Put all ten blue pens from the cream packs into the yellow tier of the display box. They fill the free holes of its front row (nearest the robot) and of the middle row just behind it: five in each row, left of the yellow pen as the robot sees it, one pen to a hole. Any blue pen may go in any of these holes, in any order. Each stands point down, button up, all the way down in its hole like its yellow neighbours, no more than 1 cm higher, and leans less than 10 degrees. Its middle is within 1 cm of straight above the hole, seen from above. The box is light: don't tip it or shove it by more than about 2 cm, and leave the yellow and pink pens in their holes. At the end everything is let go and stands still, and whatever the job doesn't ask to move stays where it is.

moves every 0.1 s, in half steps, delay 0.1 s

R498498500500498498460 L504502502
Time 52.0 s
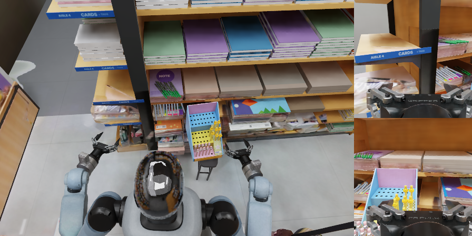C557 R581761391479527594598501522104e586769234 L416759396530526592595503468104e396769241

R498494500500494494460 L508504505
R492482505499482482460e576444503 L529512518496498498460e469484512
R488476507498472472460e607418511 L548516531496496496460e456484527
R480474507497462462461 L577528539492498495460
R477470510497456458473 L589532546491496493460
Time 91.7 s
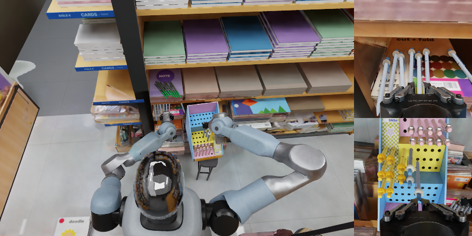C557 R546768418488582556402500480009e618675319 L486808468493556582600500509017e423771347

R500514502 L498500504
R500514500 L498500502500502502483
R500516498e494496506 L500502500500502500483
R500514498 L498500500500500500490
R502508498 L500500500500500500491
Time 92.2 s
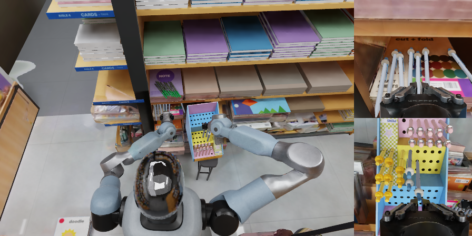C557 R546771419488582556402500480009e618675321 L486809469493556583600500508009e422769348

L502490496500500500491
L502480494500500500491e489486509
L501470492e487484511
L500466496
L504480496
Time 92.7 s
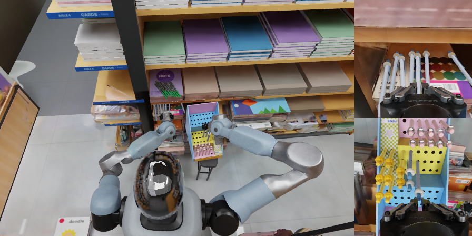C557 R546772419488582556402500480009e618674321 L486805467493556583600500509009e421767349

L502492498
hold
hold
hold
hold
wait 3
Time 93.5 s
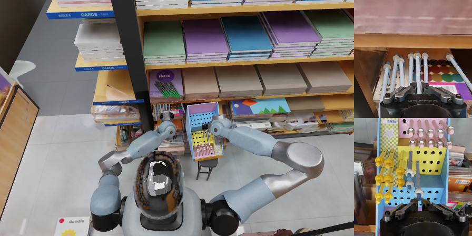C557 R546772418488582556402500480009e618674321 L486803467493556583600500508009e420767350

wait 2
R500504500 L501500488
R500510500 L502498474
R500522500 L508500437
R498532498 L510504407
R498530498 L514504411
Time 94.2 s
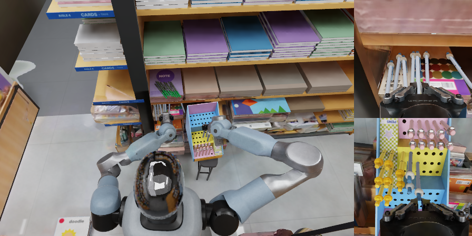C557 R546775419488582556402500480009e618675322 L486801460492555583600501510009e418768347

R498524498 L515504427
R498510500500498500514 L509504457
R500502500500498500509 L507508480
R502482498500500500507 L508498477510506499491
R504466496 L514488463520508499491
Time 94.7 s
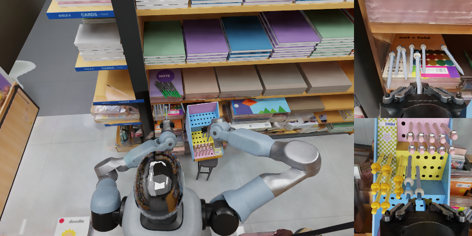C557 R546778418488582556402500479017e617676324 L488800449493554584600500508009e414772342

R494454496496502500500 L526484438526512496491e470532444
R484452497494504500500 L535474427530516496491e472534436
R460444507484514499500 L537478419530516496491
R443444510472522500500 L535476419530516496491
R427432521470524500508 L537476421530516496491
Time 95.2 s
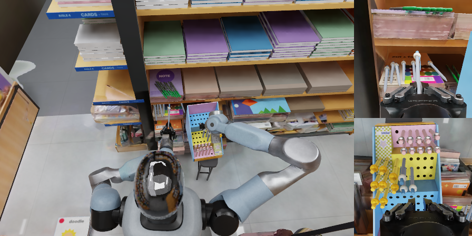C557 R541769415491588546401497488017e611669326 L493790435503528596600497498009e407777331

R429434523468526500508 L535476421530516496491e478520445
R426432525468526500506 L535476421530516496491e484522443
R426432525468528500500 L531478422530514496491
R426432525468528500500 L533476426530514498491
R426436525468526500500 L533476426530514498491
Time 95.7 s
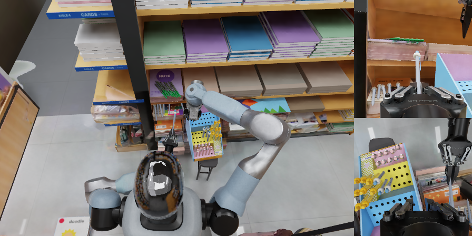C557 R522755415498599515401497513025e584655342 L500780418516497599599496484009e401780321

R440454526474522500500 L529478430530514498491e491512462
R449472523480518501500e435524545 L526484434530514498491e493512462
R475492516490512501500e472524528 L517496455520510499491
R487502511 L510506473512506499491
R496502504 L505506488504504500491
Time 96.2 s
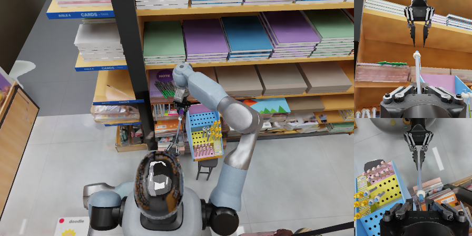C557 R510748418500600496404501528025e566657352 L506772404525472593596499473009e400781315

R496500502 L504512494
R496498502 L502508496
R496498500 L504506496
L504506496
L504506496
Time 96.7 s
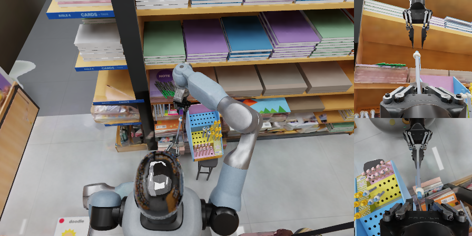C557 R510749419499600496404500528025e566657352 L506772403526471592596500472009e399781315

L504506496
L504506496
L502506496
L502504498
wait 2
R498506500
R500514500
R500524498498498498500
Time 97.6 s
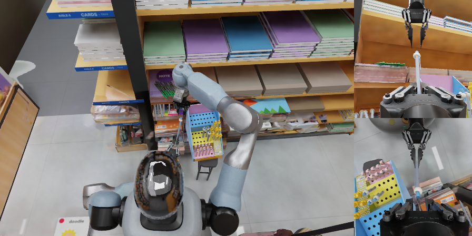C557 R510749419499600497404500528025e566657352 L507773403527472592596500472009e399781315

R502530498498496496500
R502524498
R504512498
R504506498498500500475
R504506500498500500475
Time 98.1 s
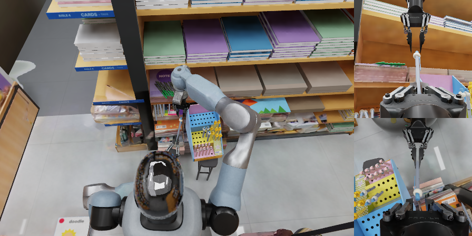C557 R509753418501600497403502526021e565658353 L507773403527472592596500472009e399781315

R504506500498500500484
R500504500500502500492
R500502500504498500492 L500498498502500500523e501504490
R500502500506496500492 L500496498502500500523e501506488
R508500499522484500492e545488477 L498498504498500500520
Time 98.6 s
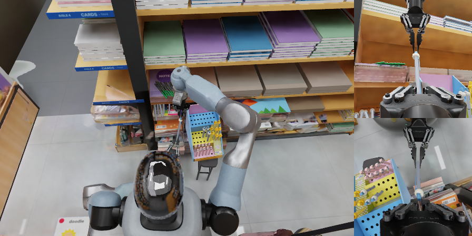C557 R509754419501600498403502525009e567658352 L507773403527471592596500472019e400781314

R516500499536474502492e575484459 L495502512496498500506
R547500477540468501492 L485516545484494501500
R580504462540468499492 L477530574474490504500
R605514455540468499492 L472524594472488504500
R607526451540466499492 L473524600472488504500
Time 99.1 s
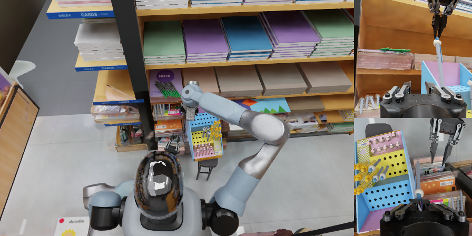C557 R522752419498594533400497502009e589657338 L504781412523487596597498476031e401782315

R603548449534470500492 L471524604472486504489e525506520
R595564451530474500492 L467526606470486504489e534508522
R569566459516484501492 L465530605468486502492
R544560467504494504492 L465528605470486504500
R521536485 L467524608470486504500
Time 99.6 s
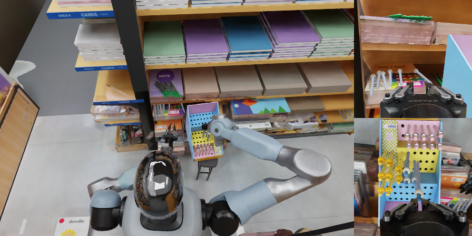C557 R545763412489582557402501480009e620674315 L498792436513518597599496487021e408782322

R509522491 L467526608468486504500
R502508498 L467522606470486504500e558488558
R502506498 L471518600470486506500e562480564
R502506498 L479512574470486504500
R502506498 L482498553474486504500
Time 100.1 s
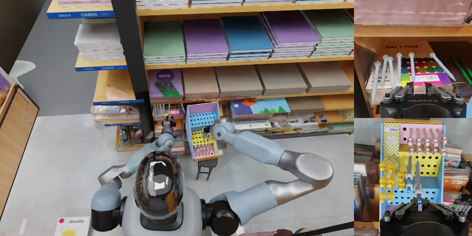C557 R547766411488581557402500480009e623677312 L493802458502547588600498498021e420779335

R502506498e496490500 L490490531484492503500e516462551
R504504498e494488500 L493486520494496502500e491462543
L489486515
L495488508
L494490506
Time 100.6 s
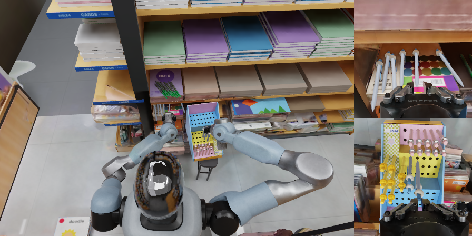C557 R547766410488582557402500480009e622676312 L492803463498556583600500503021e424774344

L494490506
L494490506
L494490506
L496492506
L498494504
L498496502
hold
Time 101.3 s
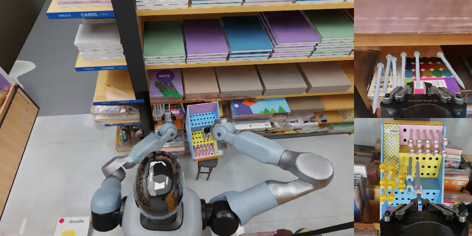C557 R547766410488582556402500480009e622676312 L491802463497556583600500503021e424773345

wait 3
R500502498 L499502510
R500504496 L499506516
R502508494 L500516532
R502510494 L503522544e500468534
R502510494 L499526540e496466534
R500508496 L490520535
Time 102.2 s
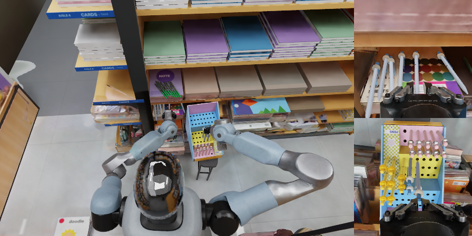C557 R548767410488582557402500480009e622676312 L491805470498556583600499503021e425770348

R500510500 L495520520
R498514504 L501516512
R498516504 L504508506
R500512504 L502504502e493486511
R502512502 L502502502500500500479e489484513
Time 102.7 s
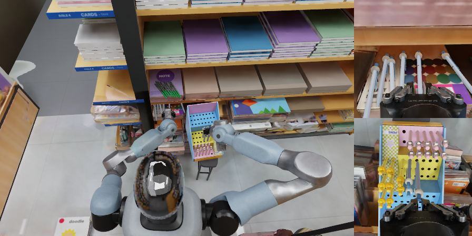C557 R547770410488582556402500480009e622677313 L491809474497556583600500503021e426767351

R502514502 L498500502500500502479
R502514500 L500500500500500500487
R502510500 L500500500500500500491
R502506500 L503490492500500500491
L507480485500500500491
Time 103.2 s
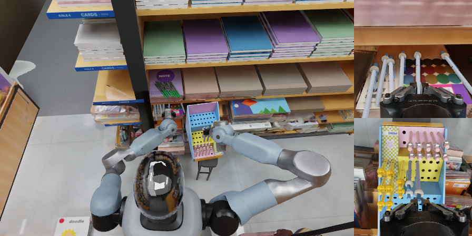C557 R547772410488582556402500480009e622677314 L490809474497556583600500504009e424765352

L513472481e486490505
L513472479e486488505
L507478489
L506490498
hold
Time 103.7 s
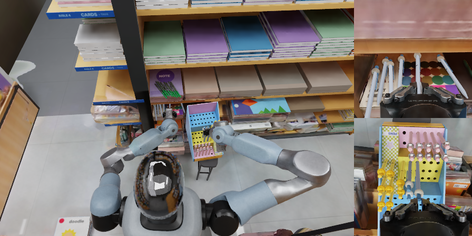C557 R547772410488582556402500480009e622677315 L492803470497556583600500504009e423764353

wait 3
R500504500 L503500486
R500510500 L502498472
R500522500 L507500431
R500530500 L509506397
R500528498 L517508399
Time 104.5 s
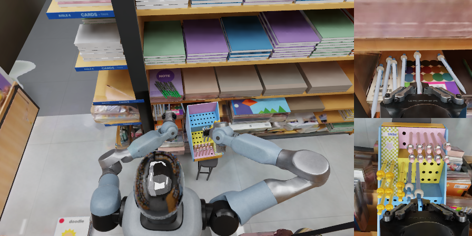C557 R548775410488582557402500480009e622678315 L491801463496555583600501505009e420765351

R500522498 L516504419
R498512498500498498514 L509504453
R498504498500498498509 L504506478500502498491
R498482498500498500507 L506498474510504497491
R500466494 L511490459520508497491
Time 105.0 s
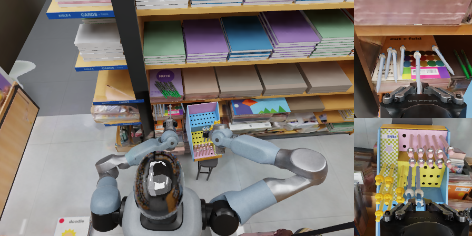C557 R548778410488582556402500480017e621678317 L493799450497554584600500503009e415769345

R492454497498502500500 L521486432526512496491
R484454499494506500500 L525476422530512496491e466536438
R457448511484512499500 L528474416532514496491e469538434
R439444522474520500500 L528478414530514494491
R426436533470522498508 L522478416530514494491
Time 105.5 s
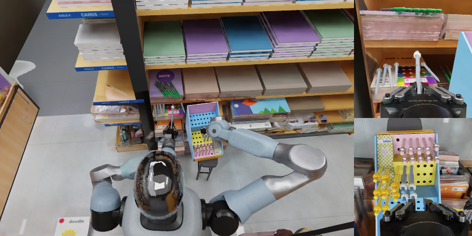C557 R542769409491588547401497487017e615671321 L497790436507528596600498494009e408775334

R426436535466526498508 L526474416530514496491
R423434539466526500506 L524476416530514496491e480522445
R424436539468526500500 L524474418530512496491e484526441
R426438539468528500500 L521480420530512496491
R422438537466528500500 L521476420530512494491
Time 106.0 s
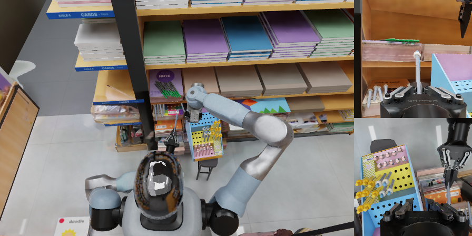C557 R523755413499599516401497512025e586655340 L503779418518496598598498482009e401778323

R434454537472524502500 L517480429530512496491
R446472534480518501500e425526551 L518484435528512496491e495516458
R473492520488510501500e464524533 L509496457518508499491e497516462
R485504509 L502508476508502499491
R498504502 L499504492
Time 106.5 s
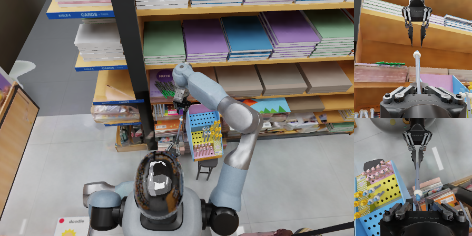C557 R510748418499600497404500527025e566657352 L507772404527472592596500472009e399780317

L500508496
L500508496
L500508496
L500506496
L500506496
L500504496
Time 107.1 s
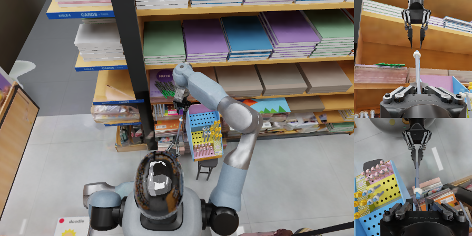C557 R510749419499600496404500527025e566657352 L507773403526471592596501473009e400781316

L500504496
L500504496
L500502496
L500502498
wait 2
R500506500
R500512500
R500520498500500498500
R502526496
R502520496
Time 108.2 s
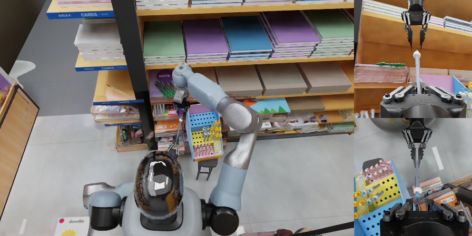C557 R510751419500600497404500527025e566658353 L507773403526471592596500473009e400781316

R504510496
R502502498498500498475 Le501506488
R502502500498500498475 Le501506486
R500502502500500500484
R502500502500500500492
